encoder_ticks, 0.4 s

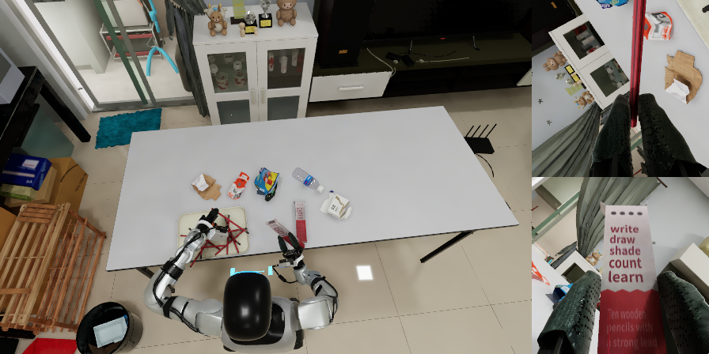R joints -17 -23 43 46 -42 -45 -69, 306 -100 115, 77 40 51, -6 -74 67, 42. L joints -45 81 -36 -20 31 2 -38, 380 170 205, 85 -28 -44, -23 55 -80, 5. Camera -101 -13 1185, 54 -2 -84, -3 -100 0
1857,1790,2538,2572,1574,1536,1259,42,1536,2973,1639,1825,2405,2076,1616,5

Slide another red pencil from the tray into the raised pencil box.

1857,1790,2538,2572,1574,1536,1259,0,1443,2839,1614,1841,2678,2059,1841,1
